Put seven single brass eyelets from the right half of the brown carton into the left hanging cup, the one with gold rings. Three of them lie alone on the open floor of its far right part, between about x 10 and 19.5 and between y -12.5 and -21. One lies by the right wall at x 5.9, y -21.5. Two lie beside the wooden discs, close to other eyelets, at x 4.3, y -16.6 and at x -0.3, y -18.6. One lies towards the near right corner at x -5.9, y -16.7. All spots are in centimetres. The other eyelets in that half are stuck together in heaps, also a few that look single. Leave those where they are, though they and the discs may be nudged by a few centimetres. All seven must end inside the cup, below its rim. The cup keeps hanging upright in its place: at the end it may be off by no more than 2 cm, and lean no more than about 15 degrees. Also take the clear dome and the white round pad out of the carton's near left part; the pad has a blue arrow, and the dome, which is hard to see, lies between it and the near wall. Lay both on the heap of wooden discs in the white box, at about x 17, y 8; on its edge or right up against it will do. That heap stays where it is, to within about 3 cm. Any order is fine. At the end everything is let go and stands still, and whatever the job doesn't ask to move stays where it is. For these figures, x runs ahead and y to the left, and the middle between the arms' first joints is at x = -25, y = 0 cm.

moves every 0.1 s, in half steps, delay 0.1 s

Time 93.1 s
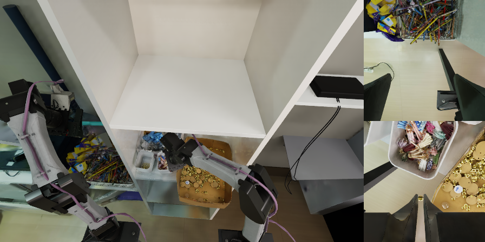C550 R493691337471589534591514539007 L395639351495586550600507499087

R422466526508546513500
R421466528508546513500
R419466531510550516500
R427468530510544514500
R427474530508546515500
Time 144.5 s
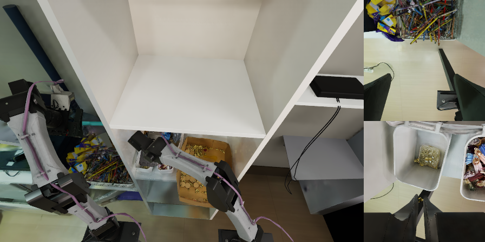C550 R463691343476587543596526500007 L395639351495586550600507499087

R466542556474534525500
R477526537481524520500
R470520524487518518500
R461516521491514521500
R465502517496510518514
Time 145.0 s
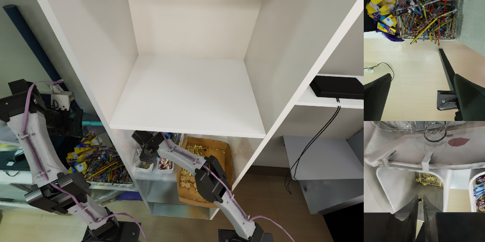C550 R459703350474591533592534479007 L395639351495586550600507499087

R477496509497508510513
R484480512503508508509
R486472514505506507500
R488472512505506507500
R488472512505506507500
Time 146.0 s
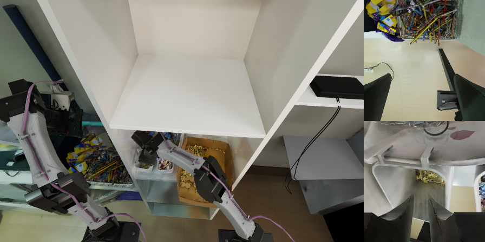C550 R460701347475591532592532480019 L395639351495586550600507499087

R563374464553490481500
R585416483541496479500
R597444499529502478500
R600454508521506481500
R575454510518506488500
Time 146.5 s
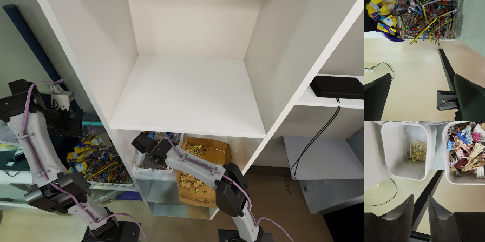C550 R472687339481586547597525494019 L395639351495586550600507499087

R581454511516506488500
R590456506514506488500
R600456504514508486500
R580456507514506490500
R580458503516506490500
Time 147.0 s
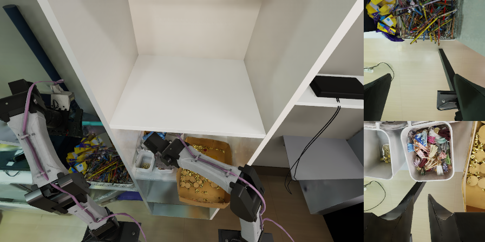C550 R487685338489587549598517492019 L395639351495586550600507499087

R589464498514506488500
R602466496514506486500
R574462504514506490500
R575464500514506488500
R583472497512506486500
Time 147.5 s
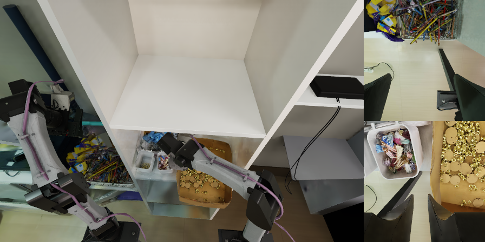C550 R501683337495587550599511490019 L395639351495586550600507499087

R602474492512506484500
R577470500514506490500
R577472499514504488500
R579480495514504488500
R588482494512506486500
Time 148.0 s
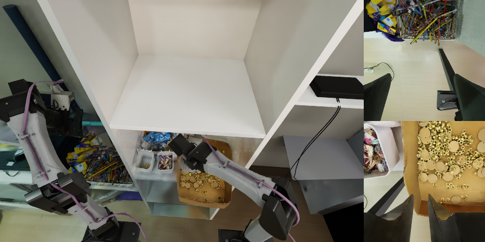C550 R516683334503587550599503489019 L395639351495586550600507499087

R571476500514506490500
R554486503513504492500
R544500504513504492500
R538504505513504494500
R533498507513504494500
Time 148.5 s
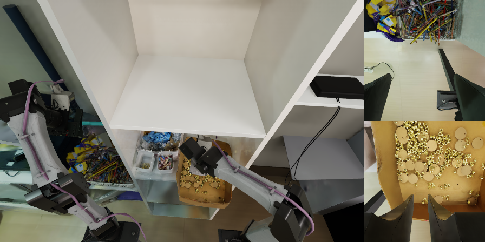C550 R525686332506586551599500488019 L395639351495586550600507499087

R525492508511504493500
R519490511511504493500
R514494512509504493500
R515498510507504491500
R515504510505504491500
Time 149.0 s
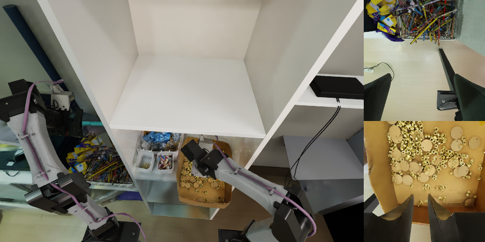C550 R526688332508586551599498488019 L395639351495586550600507499087

R515504510505504491500
R515500510505504491500
R512494512507504493500
R512492512509504493500
R512492512509504493500
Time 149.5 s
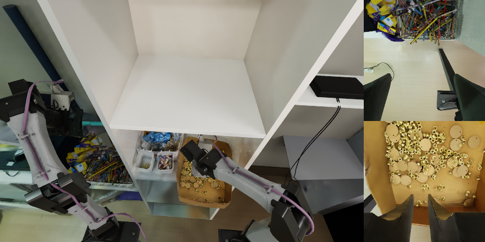C550 R527689332509586549599497488019 L395639351495586550600507499087

R512492512509504493500
R512492512509504493500
R512492512509504493500
R512492512509504493500
R509492509507502495500
R505494505
R504496503
R502496502
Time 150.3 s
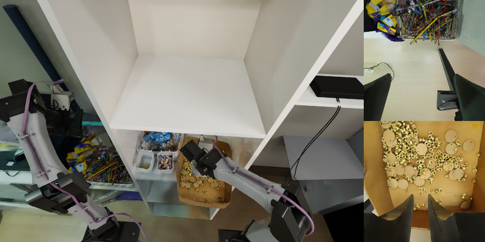C550 R528689333512585552599494486019 L395639351495586550600507499087

R502496500
R500496500
hold
hold
hold
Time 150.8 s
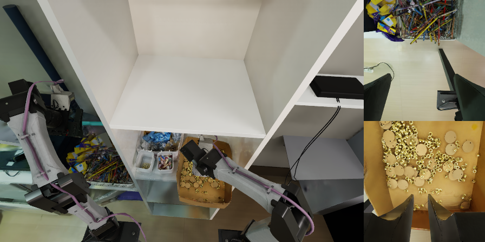C550 R528689333512584552599494486019 L395639351495586550600507499087

hold
hold
hold
hold
hold
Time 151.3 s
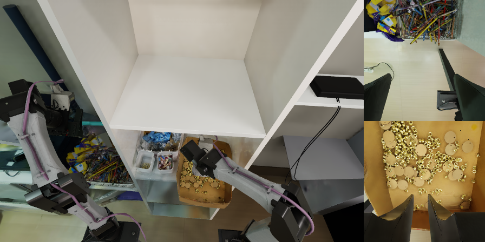C550 R528689333512584552599494486019 L395639351495586550600507499087

hold
hold
hold
hold
hold
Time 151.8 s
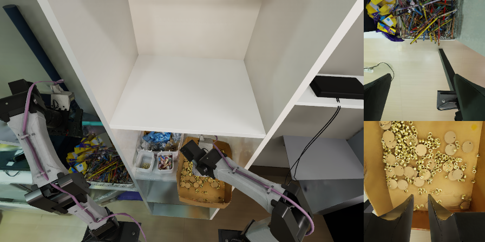C550 R528689334512584552599494486019 L395639351495586550600507499087

done
